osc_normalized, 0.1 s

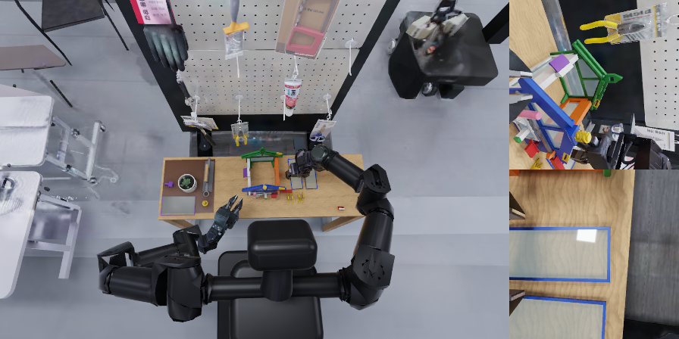R 448 -163 90, 0 0 -100, 6 -100 0, 69. L 311 114 204, 81 -48 -33, -51 -86 0, 17. Camera 63 48 1354, 32 -1 -95, -3 -100 0

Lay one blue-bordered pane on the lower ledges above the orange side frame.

[-0.003, -0.003, -0.020, 0.000, 0.000, 0.000, -0.32, 0.000, 0.000, 0.000, 0.000, 0.000, 0.000, 0.69]
